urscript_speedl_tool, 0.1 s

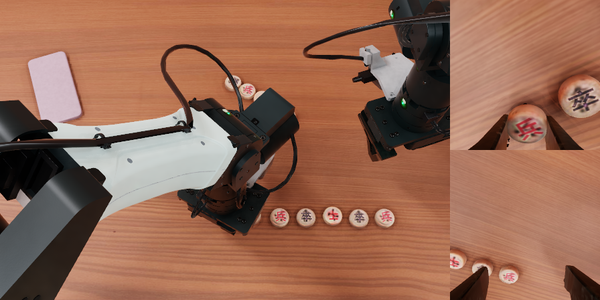R 226 623 312, 0 100 -1, 95 0 32, 57. L -4 690 239, 1 100 4, 86 1 -50, 23. Camera 707, 0 90 44, 100 0 0

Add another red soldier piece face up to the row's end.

speedl(in_tool([0.000, 0.000, 0.000, 0.00, 0.00, 0.00]), a=5) # right
rq_move(91) # right
speedl(in_tool([0.001, -0.001, 0.007, 0.00, 0.00, 0.00]), a=5) # left
rq_move(255) # left
